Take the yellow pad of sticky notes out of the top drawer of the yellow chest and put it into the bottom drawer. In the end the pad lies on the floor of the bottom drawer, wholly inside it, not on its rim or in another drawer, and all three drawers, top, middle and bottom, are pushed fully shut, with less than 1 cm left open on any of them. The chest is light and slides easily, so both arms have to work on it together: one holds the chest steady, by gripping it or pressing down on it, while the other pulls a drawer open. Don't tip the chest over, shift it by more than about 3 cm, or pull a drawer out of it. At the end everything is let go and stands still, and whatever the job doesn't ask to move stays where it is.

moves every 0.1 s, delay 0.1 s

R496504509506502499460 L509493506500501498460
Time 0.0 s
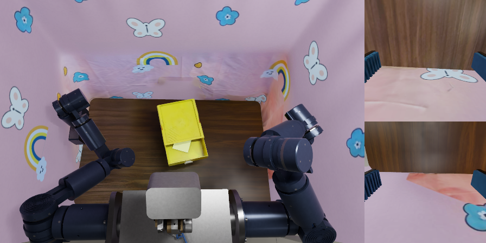C569 R598755309495600498500502600092e546643285 L384777341499600501504501400092e425736302

R491508519512504497460 L517486510499501496460
R484511530519506495460 L528477519499501493460
R479513539524508495468e486492470 L536469525500502491460
R466504537525508498483e489486461 L540467527500503490460
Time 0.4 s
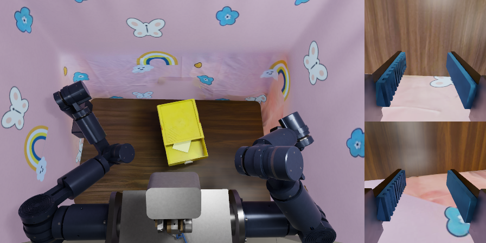C569 R592760321502597525508475596030e540643276 L395768350509600501501501400023e426728307

R453494533526508501495 L543465528500503489476
R447485522521505505500 L545469524500504487500
R443477514517504509500e501483449 L549472522500505486500
R440477507511502509500e513477454 L553477517500505483500
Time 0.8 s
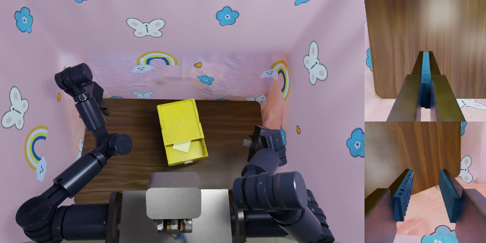C569 R572755331500585552518449584026e539637261 L413756361525597500497501400000e427715312

R438478504507501508500 L556481512500505481500
R439482499500502505500 L559486507500506480500
R438488493494502503500 L561492502500507478500e502503498
R430487492487502503500e602478604 L561496497500506476500e502513496
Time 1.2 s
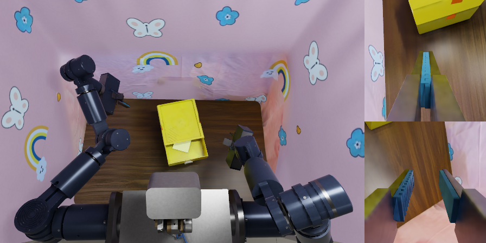C569 R545748330495583556524447581026e556625261 L442748367557582497488504401000e430708312

R428494483479503502500e565511599 L560501494500507476500
R438499479475504500500e524531578 L559502494499507477500
R444501480475503498500 L558502494499506478500
R451503482478503498500 L549502495500505481500e500519494
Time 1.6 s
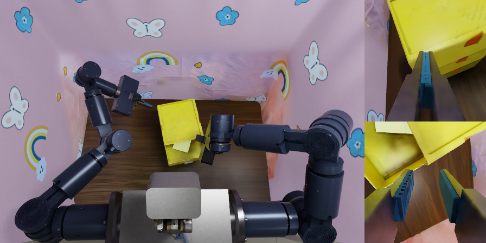C569 R518745324497596527527475593026e574628293 L469748365581557490481511402000e431712310

R457503482481502499500 L539501495500505484500e496520496
R469501487486501499500 L528503495500504489500
R479501492491501499500 L517502497500502493500
R489501494496500500500 L507501498500501496500
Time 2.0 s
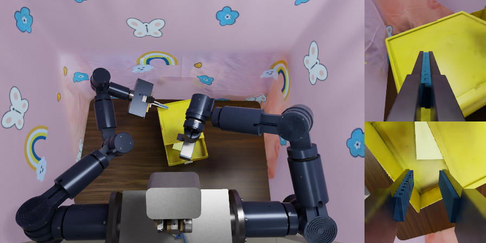C569 R504746319500600506529494596026e568639304 L483748364590541486478515404000e431717309

R496500498e497498497 L500502499
L499502499
R498499499 L499502499
R498499499 L499502499
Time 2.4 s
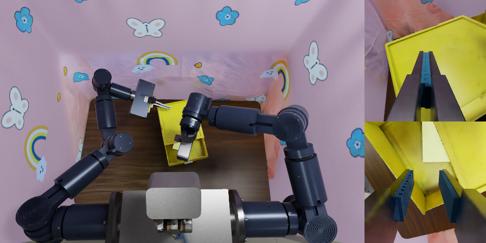C569 R504746318500600506528495596026e565641304 L483748364590540486478515404000e431717309

L498501499
L499501499
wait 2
R495512496 L492503499
R491525492499499500500 L484507497
R494533494 L489511497
R497538497 L497513499
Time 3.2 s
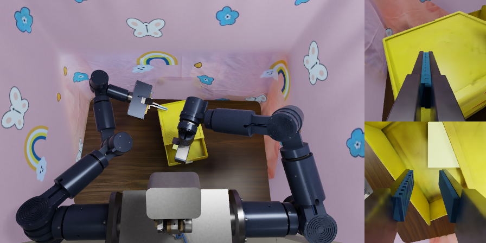C569 R501755317500600505528495596026e562644305 L479751363590540485478515404000e430719309

R499530499 L499507500e494512498
R500520499 Le495511498
R500510500
R500502500
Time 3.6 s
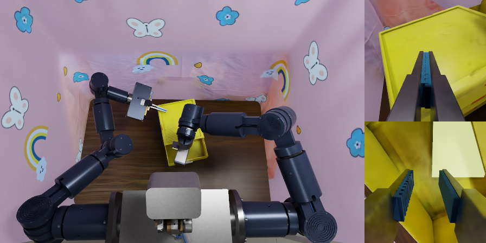C569 R501765316500600505528495596026e559649307 L479753362590540485477515404000e428722308

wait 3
L500501500
hold
L500502500
hold
hold
L500502500
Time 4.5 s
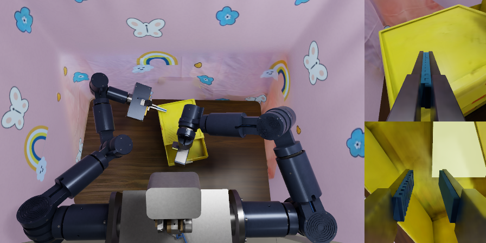C569 R501765316500600505528495596026e559649307 L479753362590540485478515404000e428723308

L500502500
hold
L500501500
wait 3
R501501492500499500540 L500501500
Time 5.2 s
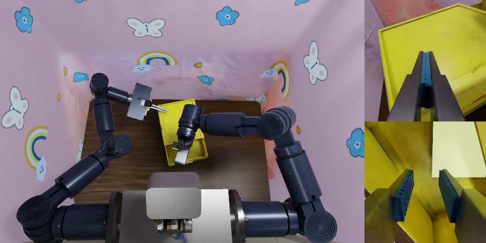C569 R501765316500600505528495596026e559649307 L479754362590540485478515404000e428723308

R503501484500499500540
R504500482500500500540
R504500482500500500528 L500501500
R504500482501500500513
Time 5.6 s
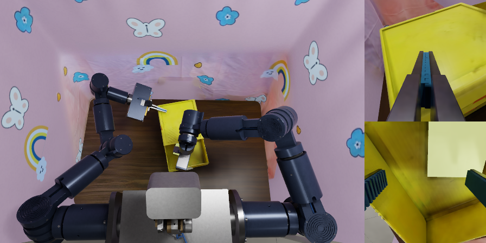C569 R503765310500600505527495596085e559647305 L479754362590540485478515404000e428723308

R503500481
R503500484
R503500486 L500501500
R502500492
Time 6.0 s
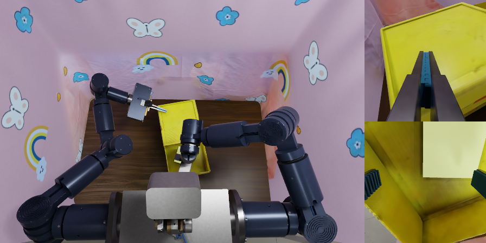C569 R504765303500600506527495596092e558644302 L479754362590540485478515404000e428723308

R500500499
L500501500
hold
hold
L500501500
hold
hold
hold
L500501500
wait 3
